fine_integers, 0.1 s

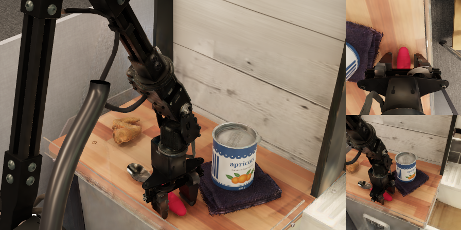R 247 48 12, 1 0 -100, -100 10 -1, 36. Camera -148 -392 549, 56 62 -55, 75 -67 0
24718,4815,1249,-21051,23208,-137,3569

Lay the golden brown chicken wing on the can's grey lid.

25015,5093,2735,-21085,23266,-72,3580
